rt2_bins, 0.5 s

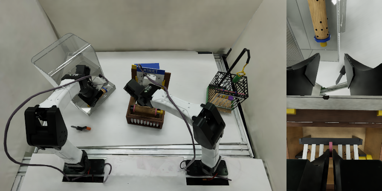R 325 -5 126, 61 -10 -78, -16 -99 0, 6. L 330 308 98, 23 -6 -97, -62 -78 -10, 48. Camera -80 2 882, 50 1 -87, 1 -100 -1

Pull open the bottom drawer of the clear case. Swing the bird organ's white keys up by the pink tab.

0 128 128 128 128 128 128 255 128 128 128 128 129 127 118
